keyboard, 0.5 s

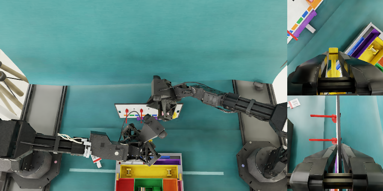R 5 840 354, -73 69 5, 2 -5 100, 5. L -1 852 212, 36 86 36, 65 5 -76, 15. Camera 1031, -2 91 42, 100 2 0

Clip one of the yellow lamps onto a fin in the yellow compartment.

R> x5 L> d37 f31 s42 e20 j1 x15
